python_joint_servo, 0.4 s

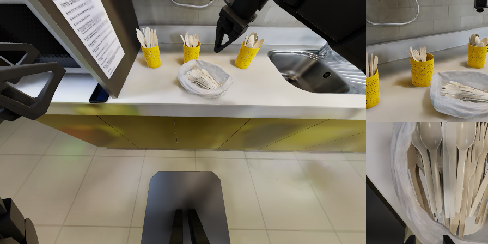R joints -85 34 70 -99 -85 -12 89, 590 -91 202, 21 27 -94, 78 -62 0, 16. L joints -8 -40 40 141 81 -11 -51, 395 266 266, 82 -57 4, -57 -82 0, 99. Torso joints 80. Base. Camera 218 26 363, 51 -1 -86, 0 -100 1
right.servo_j([-1.492, 0.590, 1.219, -1.725, -1.484, -0.212, 1.545])
right.gripper.move(0.016)
left.servo_j([-0.144, -0.694, 0.706, 2.466, 1.413, -0.185, -0.884])
left.gripper.move(0.099)
torso.move(0.080)
base.move(0.000, 0.000, 0.000)

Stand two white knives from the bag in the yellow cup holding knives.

right.gripper.move(0.017)
base.move(0.019, 0.004, 0.000)
